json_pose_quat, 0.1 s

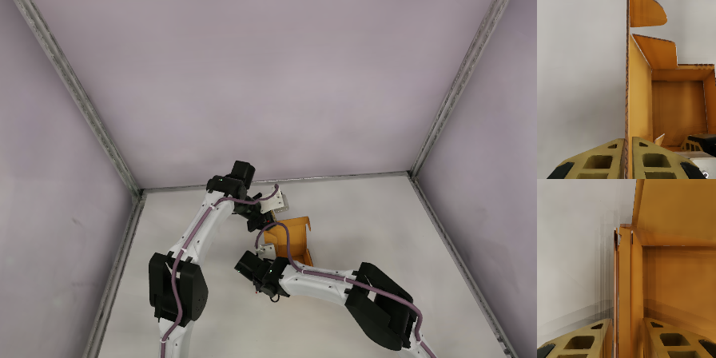R 342 62 20, 50 1 -86, 11 -99 5, 17. L 437 39 173, 5 -61 -79, -99 -10 1, 1. Camera -41 63 884, 68 -2 -73, -7 -100 -3
{"right": {"position": [0.342, 0.062, 0.020], "rotation": [0.011, 0.963, 0.060, 0.261], "gripper": 0.017}, "left": {"position": [0.437, 0.039, 0.173], "rotation": [0.220, 0.703, -0.633, 0.237], "gripper": 0.001}}

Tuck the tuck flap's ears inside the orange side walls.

{"right": {"position": [0.344, 0.061, 0.027], "rotation": [0.000, 0.963, 0.053, 0.266], "gripper": 0.016}, "left": {"position": [0.436, 0.039, 0.173], "gripper": 0.000}}
